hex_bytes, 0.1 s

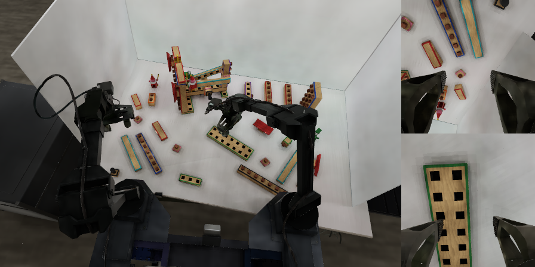R 134 942 565, -2 100 0, 63 1 78, 67. L -290 736 449, -3 99 16, -98 1 -22, 55. Camera 996, 1 87 50, 100 -1 0

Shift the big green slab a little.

80180680C80080080000480080080080080080030A
